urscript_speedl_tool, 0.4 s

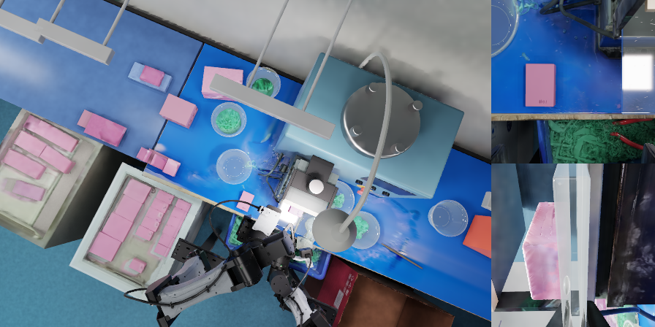R 156 1023 -122, 29 1 96, 0 100 -1, 8. L 46 907 -93, 14 91 40, 92 3 -39, 67. Camera 1174, 0 100 10, 100 0 0

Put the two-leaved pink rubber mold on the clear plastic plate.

speedl(in_tool([0.023, 0.000, 0.081, 0.00, 0.07, 0.00]), a=5) # right
rq_move(255) # right
speedl(in_tool([0.000, 0.000, 0.000, -0.01, 0.00, 0.01]), a=5) # left
rq_move(79) # left
